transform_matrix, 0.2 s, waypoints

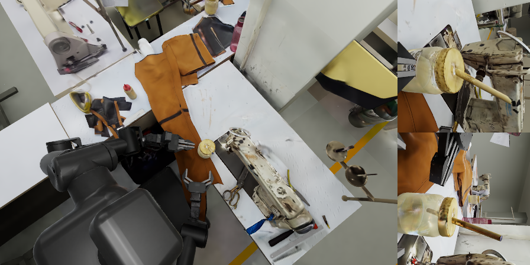R 269 73 76, 66 74 -9, 75 -67 0, 107. L 303 181 80, 70 -62 -35, -66 -75 0, 9. Camera 213 -2 1038, 16 22 -96, 80 -60 0
right matrix: 0.059 0.745 0.664 0.269 0.064 -0.667 0.743 0.073 0.996 -0.001 -0.087 0.076; gripper: 0.107
left matrix: 0.260 -0.663 0.702 0.303 -0.227 -0.749 -0.623 0.181 0.939 0.002 -0.345 0.080; gripper: 0.009

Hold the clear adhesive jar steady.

right matrix: 0.059 0.744 0.665 0.269 0.064 -0.668 0.742 0.073 0.996 -0.001 -0.087 0.076
left matrix: 0.260 -0.668 0.697 0.288 -0.229 -0.744 -0.628 0.192 0.938 0.004 -0.346 0.101; gripper: 0.051
